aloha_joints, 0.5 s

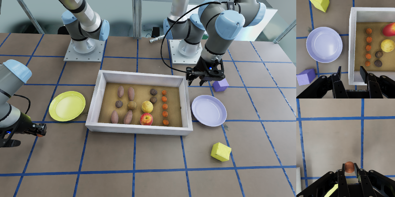R joints 73 -64 99 -128 -89 -18, 630 -423 74, 0 0 -100, 1 -100 0, 29. L joints -83 -83 -122 -64 90 8, 424 287 192, 0 0 -100, -5 -100 0, 53. Camera 813 20 708, -50 6 -86, 2 100 6
[-1.455, -1.449, -2.133, -1.115, 1.574, 0.140, 0.60, 1.267, -1.117, 1.733, -2.237, -1.550, -0.308, 0.33]

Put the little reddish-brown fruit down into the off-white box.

[-1.455, -1.449, -2.133, -1.115, 1.574, 0.140, 0.60, 1.268, -1.137, 1.723, -2.208, -1.553, -0.306, 0.33]
